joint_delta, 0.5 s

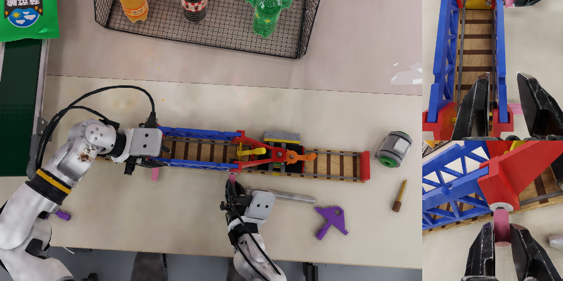R joints 14 -14 22 -36 45 24 -29, 260 -72 33, 86 22 -45, -3 -87 -49, 14. L joints -64 59 -56 10 -37 18 -68, 303 72 95, -4 -71 -70, -100 6 0, 23. Camera 139 -29 850, 26 1 -97, 3 -100 0

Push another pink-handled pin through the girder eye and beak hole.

R496522512522473473497486 L500501501499497502500501
